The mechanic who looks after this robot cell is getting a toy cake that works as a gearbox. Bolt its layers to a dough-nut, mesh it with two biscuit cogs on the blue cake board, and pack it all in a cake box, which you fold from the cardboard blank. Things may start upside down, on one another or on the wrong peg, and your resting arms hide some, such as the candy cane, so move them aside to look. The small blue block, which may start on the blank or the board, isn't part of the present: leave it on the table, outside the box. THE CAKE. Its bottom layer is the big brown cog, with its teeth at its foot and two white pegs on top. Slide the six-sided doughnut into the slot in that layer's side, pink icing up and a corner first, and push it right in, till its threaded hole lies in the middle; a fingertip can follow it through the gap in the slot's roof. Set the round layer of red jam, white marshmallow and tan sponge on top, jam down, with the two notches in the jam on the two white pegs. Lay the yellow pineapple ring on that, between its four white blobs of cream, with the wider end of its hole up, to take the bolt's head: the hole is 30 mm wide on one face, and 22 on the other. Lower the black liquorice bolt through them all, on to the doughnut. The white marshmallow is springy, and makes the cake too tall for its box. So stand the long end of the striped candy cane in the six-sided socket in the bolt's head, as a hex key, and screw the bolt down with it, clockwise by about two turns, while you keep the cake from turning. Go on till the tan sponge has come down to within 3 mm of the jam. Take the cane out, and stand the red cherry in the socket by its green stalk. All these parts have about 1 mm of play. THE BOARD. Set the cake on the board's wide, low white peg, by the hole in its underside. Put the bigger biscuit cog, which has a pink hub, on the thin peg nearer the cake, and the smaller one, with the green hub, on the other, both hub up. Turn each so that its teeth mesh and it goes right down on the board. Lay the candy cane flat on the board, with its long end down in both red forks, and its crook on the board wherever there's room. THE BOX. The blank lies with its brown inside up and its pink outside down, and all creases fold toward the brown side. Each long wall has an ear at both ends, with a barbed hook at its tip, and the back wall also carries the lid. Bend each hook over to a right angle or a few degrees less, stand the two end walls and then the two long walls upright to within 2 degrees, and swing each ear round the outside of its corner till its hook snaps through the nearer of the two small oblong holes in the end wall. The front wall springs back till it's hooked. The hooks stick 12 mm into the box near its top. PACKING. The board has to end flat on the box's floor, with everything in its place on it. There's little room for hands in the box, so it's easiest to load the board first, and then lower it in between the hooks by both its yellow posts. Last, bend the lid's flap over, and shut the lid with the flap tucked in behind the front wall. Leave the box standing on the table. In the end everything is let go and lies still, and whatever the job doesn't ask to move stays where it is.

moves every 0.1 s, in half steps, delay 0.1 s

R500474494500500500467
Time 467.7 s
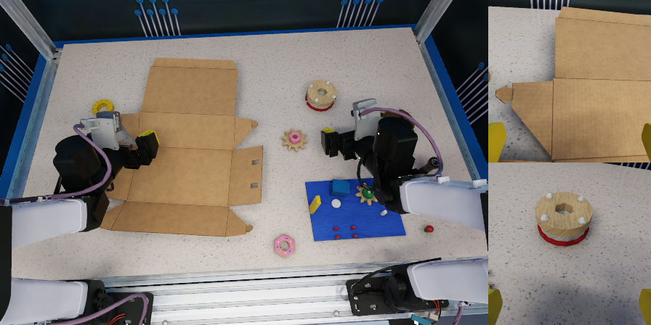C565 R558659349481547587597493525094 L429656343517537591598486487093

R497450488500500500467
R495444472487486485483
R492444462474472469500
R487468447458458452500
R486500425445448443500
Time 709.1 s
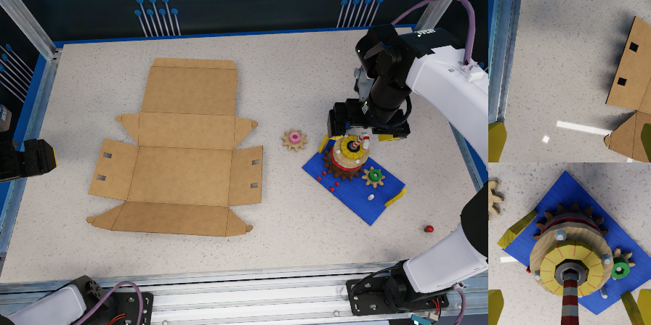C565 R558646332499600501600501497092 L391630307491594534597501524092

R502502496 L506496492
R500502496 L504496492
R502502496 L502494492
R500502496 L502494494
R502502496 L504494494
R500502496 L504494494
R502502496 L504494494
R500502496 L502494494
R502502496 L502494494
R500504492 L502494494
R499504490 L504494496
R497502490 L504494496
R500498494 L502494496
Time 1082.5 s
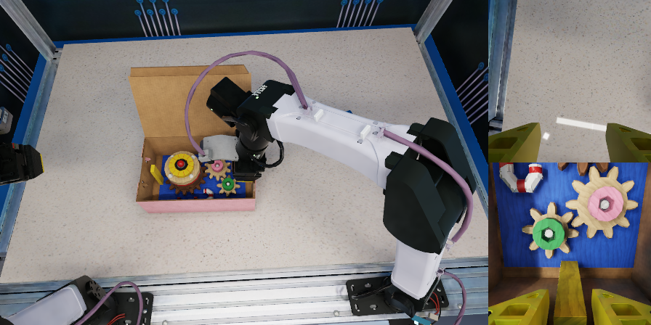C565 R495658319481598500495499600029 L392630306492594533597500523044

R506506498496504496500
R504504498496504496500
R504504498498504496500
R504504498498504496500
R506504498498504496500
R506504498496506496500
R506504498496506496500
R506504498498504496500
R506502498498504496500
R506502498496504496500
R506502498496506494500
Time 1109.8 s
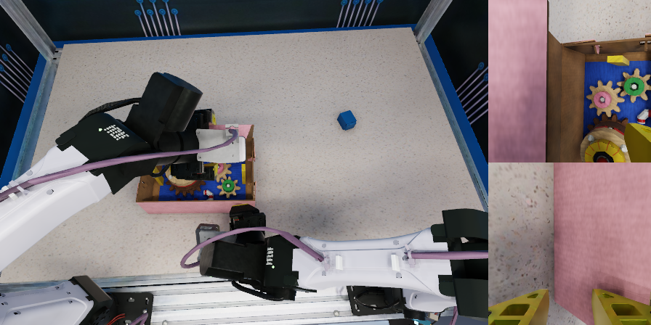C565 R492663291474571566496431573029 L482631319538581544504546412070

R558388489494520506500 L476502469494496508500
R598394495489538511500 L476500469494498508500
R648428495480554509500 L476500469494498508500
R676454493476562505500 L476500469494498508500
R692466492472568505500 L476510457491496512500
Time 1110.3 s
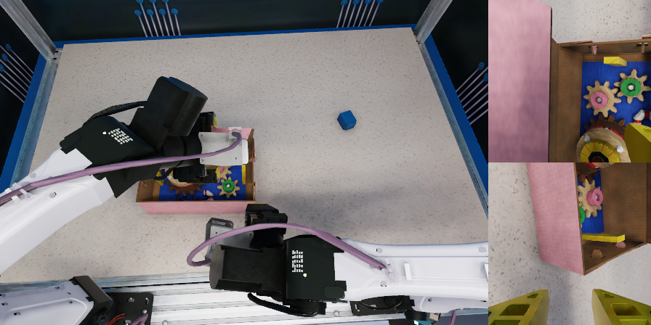C565 R500646288476572565509435576029 L482631318537581544505546411070

R700474492468572506500 L475518447487494519500
R704486490466572506500 L475526437483492523500
R706492488464570502500 L475532435481492523500
R700496494462568502500 L473538435481492525500
R692498500462566502500 L469546437479492527500
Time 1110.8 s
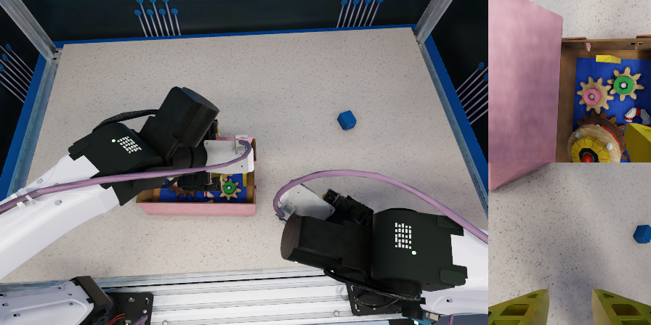C565 R531636290493580560550451571029 L483632315533583544505545411070

R679500509467568512500 L467554438476492531500
R661500514471564519500 L465562440474492531500
R640500529477558527500 L463570440472492535500
R618500546482550533500 L463572442470492536500
R596494569490542541500 L459556448474494531500
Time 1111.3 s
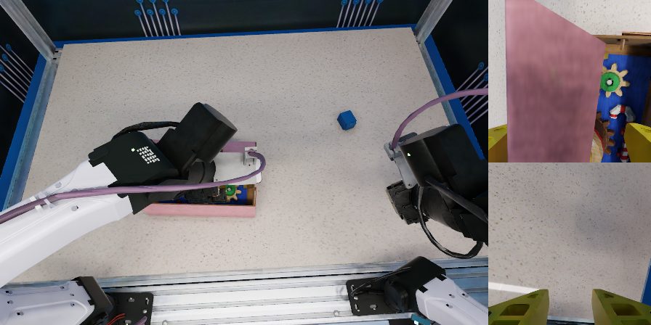C565 R571632297516588545590468531029 L484636310525587542507542410070

R581484598500538544500 L458540454477496527500
R580480614506540546500 L458528458481498523500
R584476620512546543500 L458526460481498523500
R548478586514530531500 L458526460481498523500
R511480550515512521500 L458526460481498523500
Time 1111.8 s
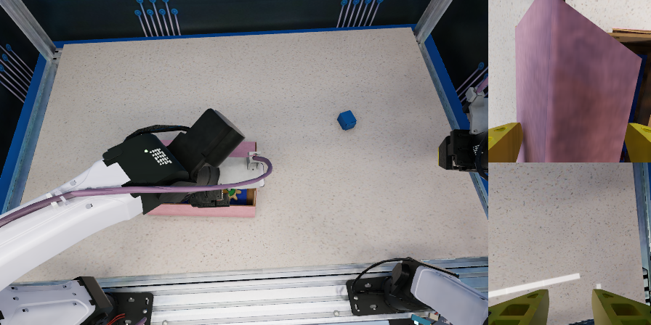C565 R599633314512596527599492486029 L484640309522589540507539408070

R481482521515500513500 L458526460481500523500
R479484513513498511500 L458526460481500523500
R481486511510498509500 L458526460481500523500
R483486511510498507500 L458526460481500523500
R483486511510498507500 L458526460481500523500
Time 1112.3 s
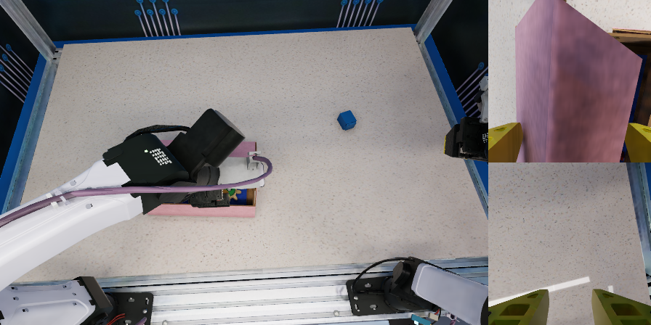C565 R601632317509595529598496482029 L484640309522589540507539408070

R483486511510498505500 L458526460481500523500
R485486511510498505500 L458524462483498523500
R484486509510498505500 L460520468485498521500
R484486509510498505500 L465516474487498517500
R484486509510496505500 L467514478489498515500
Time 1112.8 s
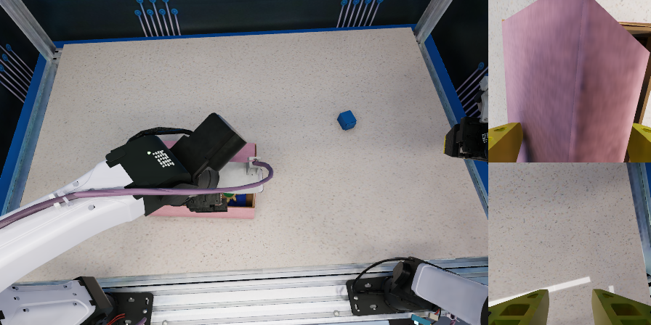C565 R600632317509595529598497481029 L483641306519591537505537407070

R485486511510496505500 L469514480489498515500
R485486511510496505500 L469512480489498515500
R484486509510496505500 L469512480489498515500
R484486509510496505500 L469512480489498515500
R485486511510496505500 L469512480489498515500
R485486511510496505500 L469512480489498515500
R485486511510496505500 L473510483491498512500
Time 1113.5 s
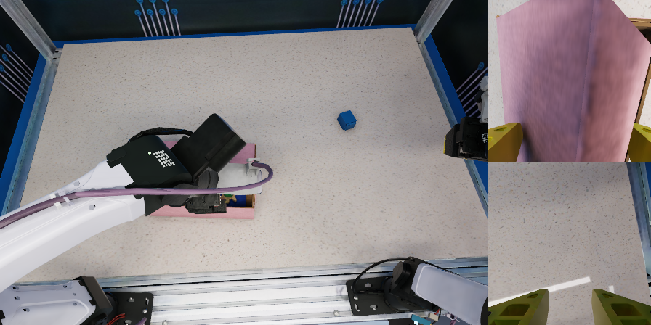C565 R600632317509595529598497481029 L482642306517592535505535406070

R484486509510496505500 L479506489494500508500
R485486511510496505500 L484502493496500506500
R486486509508498506500 L486502493496500506500
R486486507508498504500 L486502493496500506500
R488486507508498504500 L486502493496500506500
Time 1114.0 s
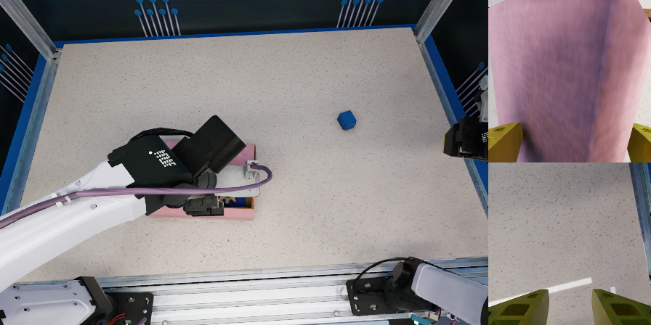C565 R600632317508595529598498482029 L481643305515593534504533406070

R488486507508498504500 L486502493496500506500
R490486506508498504500 L481480481496506506490
R488486507508498504500 L483458471498512504490
R488486507508498504500 L486472467500514502494
R488488507508498504500 L494486470504516498500
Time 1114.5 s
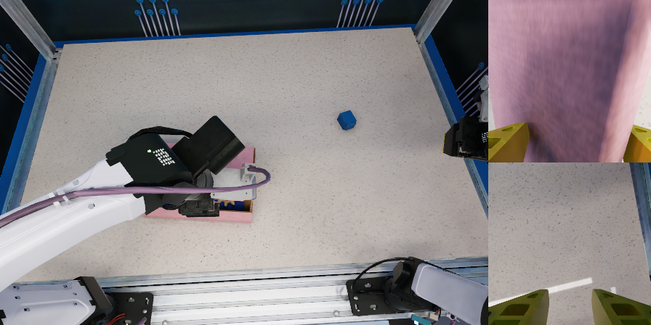C565 R600632318507595530598498482029 L478643302510595530502530405061

R490486506508498504500 L503490480508514492500
R490486506508498504500 L507500488508512492500
R488486507508498504500 L512506493507510490500
R488486507508498502500 L514504497507508490500
R490486506508498502500 L516506499507508490500
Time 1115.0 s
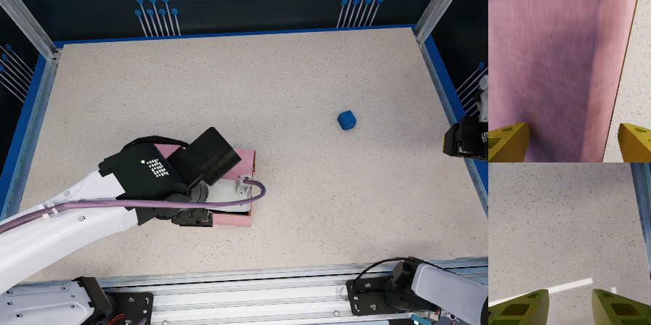C565 R600632318507595530598498482029 L476644298509595529499529404061

R490486506508498502500 L516506501507508490500
R492488504508500502500 L516508501507508490500
R490486506508498502500 L516508503507506490500
R492488504506500502500 L518508503509506488500
R492488504506500502500 L518508505509506488500
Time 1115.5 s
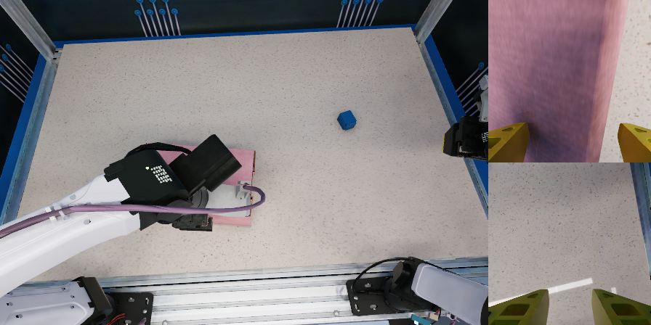C565 R600632318507595530598498482029 L476646297508596528498528404061

R492488504506500502500 L518502507509506488500
R492488504506500502500 L518496507509506488500
R492486504506500502500 L518492509509504488500
R492488504506498502500 L518492509509504488500
R492488504506498502500 L518492509509504488500
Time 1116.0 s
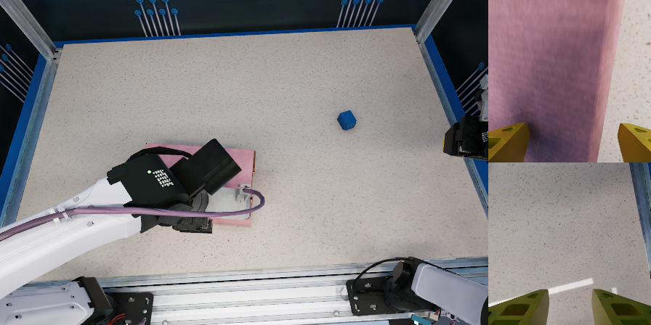C565 R600632318507595530598499481029 L476648296508596528497528404061

R492492502504498502500 L518492509509504488500
R492492502 L518492509509504488500
R492492502 L518492509509504488500
R492492502 L518492509509504488500
R492492502 L518492509509504488500
R492492502 L518492509507504490500
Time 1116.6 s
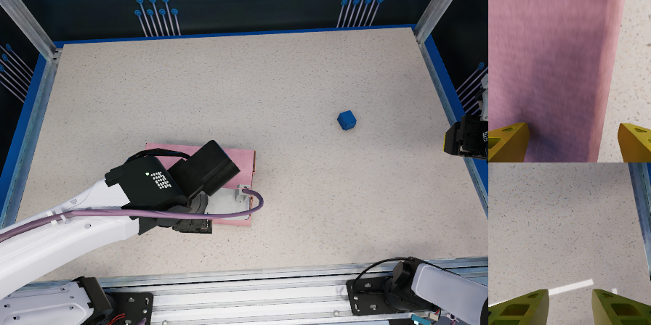C565 R600631318507595531598499481029 L476648296509595529497529404061

R494494502 L518492509506504492500
R494496502 L518492509506504492500
R496500500 L516492507506504494500
L516492507506504494500
L516492507504504494500
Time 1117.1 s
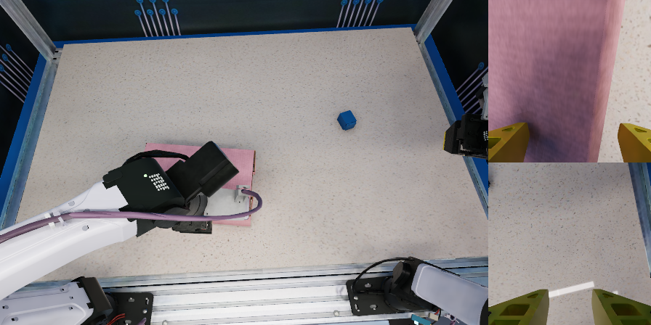C565 R599630318507594532598499482029 L476649296510595529498530405061

L516492507504504492500
L516492507504504492500
L518490507506504492500
L518492507504504492500
L516492507504504492500
L516492507504504492500
L516492507504504492500
L516492507504504492500
L516492507504504492500
L510488507504508494467
L506484510504512494467
L505486512502512494483
L505488516502508496500
L505490518502504496500
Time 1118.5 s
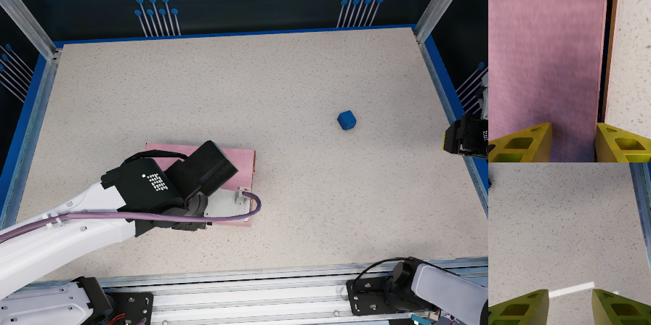C565 R599630318506594533598500482029 L477648296513595529493530405029

L505492520
L505498520
L505502520506500496500
L505508520506498496500
L505514520506498498500
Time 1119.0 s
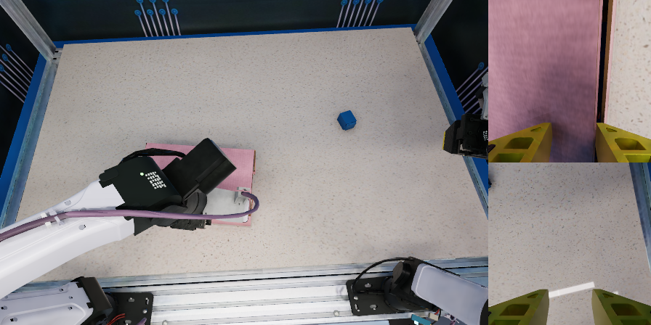C565 R599630318506594533598500482029 L477648296514595528491529405029

L505512520506498498500
L505512520506498498500
L505514520506496498500
L505512520506496498500
L505508522506496498500
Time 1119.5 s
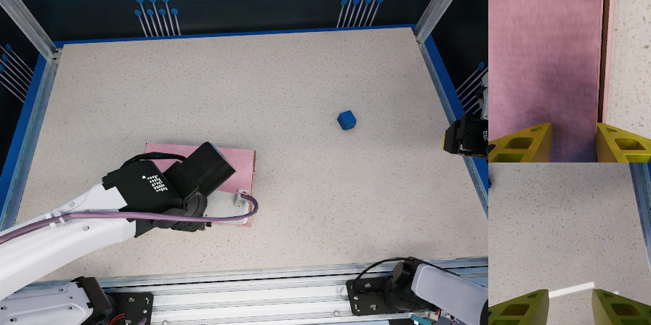C565 R599630318506594533598500482029 L477650296514595528491529405029

L505504520506496498500
L505504520506496498500
L505504520506496498500
L505504520506496498500
L505504520506496498500
L505504520506496498500
L502488498504498498540
L501474474504498498540
L501470478506496498540
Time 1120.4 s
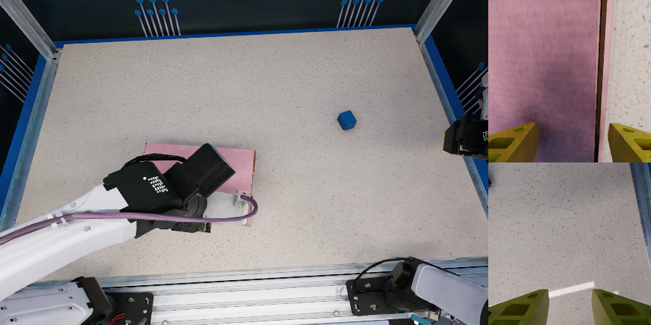C565 R599630318506594532598500482029 L477651295514595528490529405058

L499470488506494496525
L492480504506490498516
L490486508504490500500
L493502510506490500500
L493516510506492500500
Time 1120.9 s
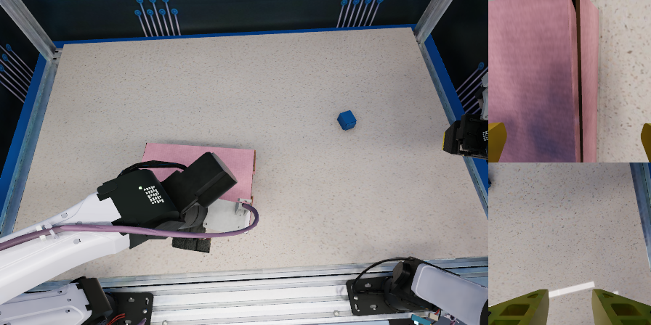C565 R599630318506594532598500482029 L478649292516595527489529405092

L495530510506492500500
L503528520508492496500
L511528523510492494500
L509536524510492494500
L509528520508492496500
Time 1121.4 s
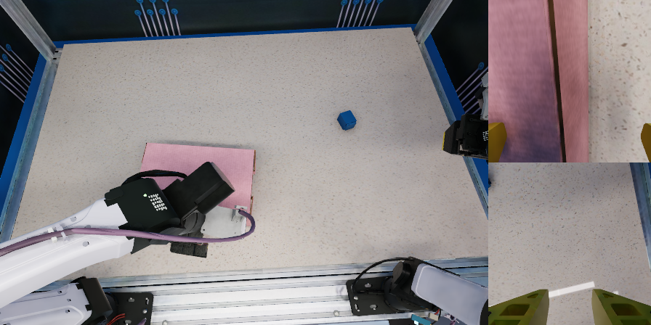C565 R599630318506594532598500482029 L476655291515595527489529405092

L503526514504492500500
L498524508500492504500
L496524504498492504500
L494524504496492504500
L492524504496492506500
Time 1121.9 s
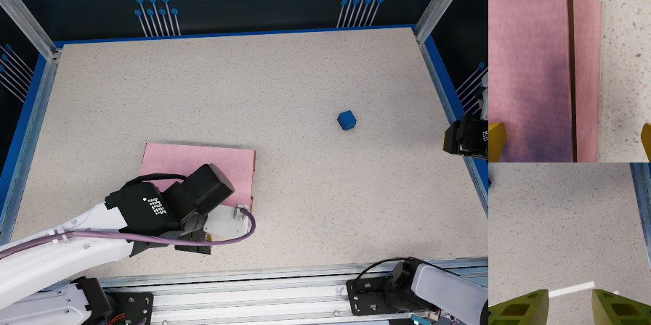C565 R599630318506594532598500482029 L477656293518593531490533406092

L492524504496492506500
L494524502496494506500
L492496502496494506500
L492470502496494506500
L490444505496492504500
L490420506498494502500
L479412513500482498500
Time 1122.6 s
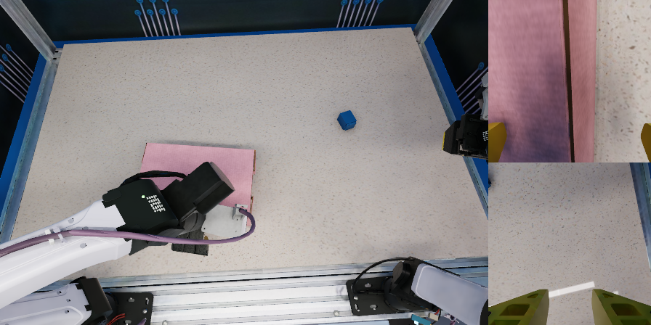C565 R599630318506594532598500482029 L476653292516594529489531406092

L457412514500470494500
L413422518497442490500
L385428520495422484500
L365434523495408480500
L361440521493404478500
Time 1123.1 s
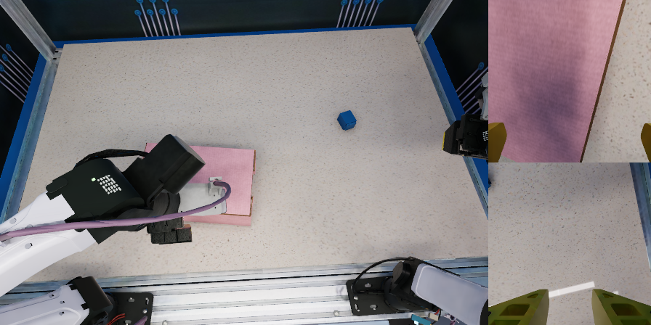C565 R599630318506594532598500482029 L466642295513594531510530405092

L361446519493404478500
L365450517493404478500
L369452519497406478500
L371454519503408476500
L371460521507410476500
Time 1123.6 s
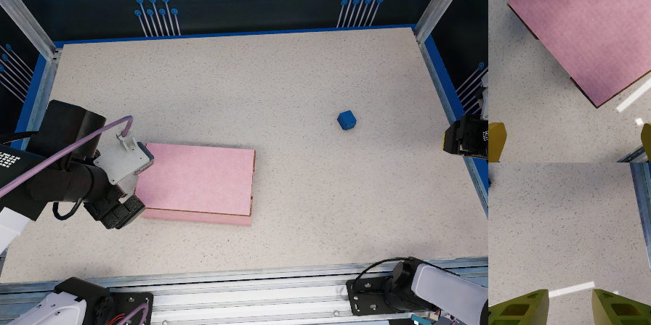C565 R599630318506594532598500482029 L436636299503595531568520430092

L373462522511410477500
L373462526511412477500
L373466532511412479500
L370472535511412479500
L368476537513410479500
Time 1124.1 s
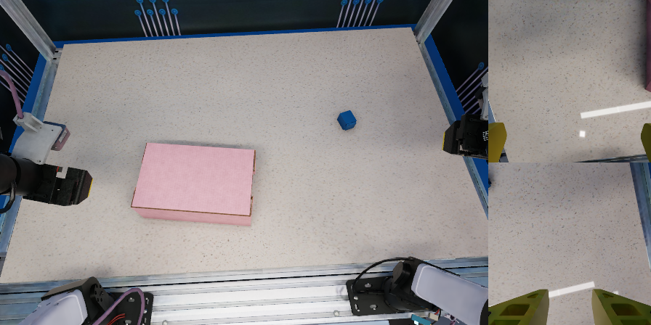C565 R599630318506594532598500482029 L406633301496595530599508490092

L408472535513436487500
L446470535516464495500
L478470531516484501500
L483470529514490503500
L481470529514492505500
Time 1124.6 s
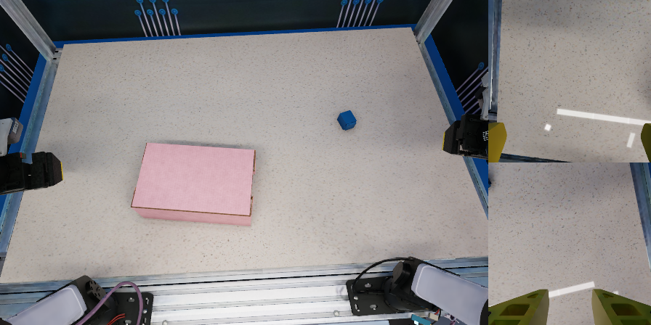C565 R599630318506594532598500482029 L394634302495596527598500520092

L481472527514492505500
L481472527514492505500
L481472527514494505500
L481472527512494507500
L479472525512494507500
L479472525512494507500
L479472525512494507500
L479472525512494507500
L479472525512494507500
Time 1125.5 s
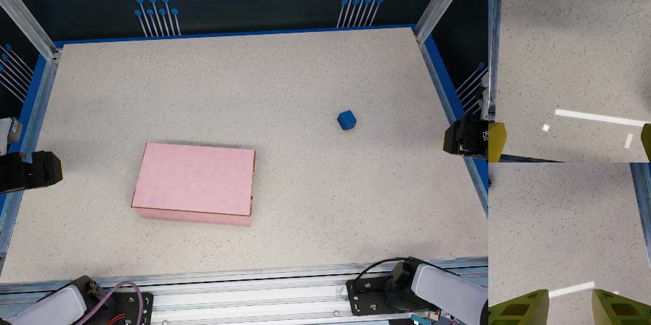C565 R599630318506594532598500482029 L394633303495596528598499521092

L481476523510494505500
L487486515506496504500
L492496508
L496500504
L496500502
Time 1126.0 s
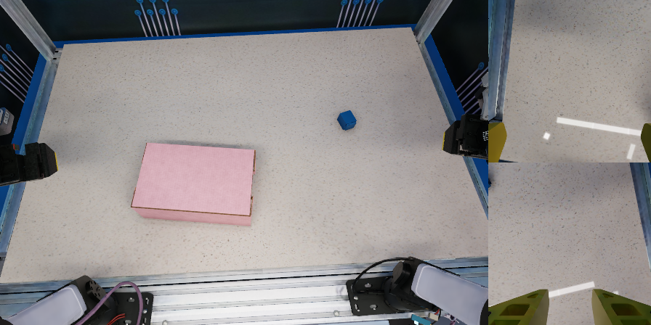C565 R599630318506594532598500482029 L392630306492594533597500522092

L496500502
L496500502
L496500502
L496500502
L496500502
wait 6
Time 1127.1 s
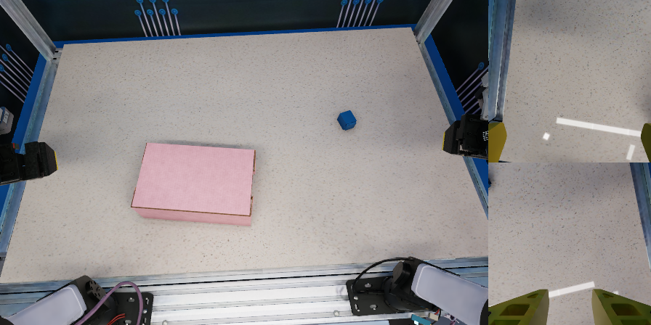C565 R599630318506594532598500482029 L392630306492594533597500523092

hold
hold
hold
hold
hold
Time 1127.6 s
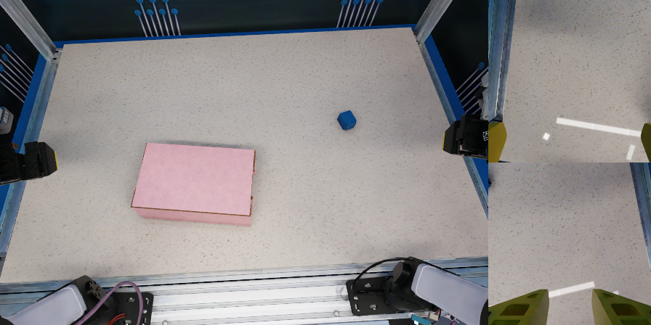C565 R599630318506594532598500482029 L392630306492594533597500523092

hold
hold
hold
hold
hold
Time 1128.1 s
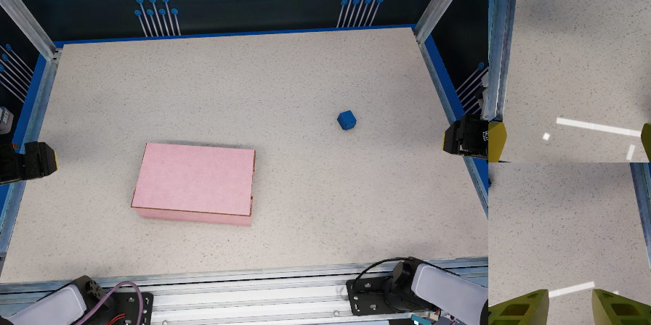C565 R599630318506594532598500482029 L392630306492594533597500523092

done
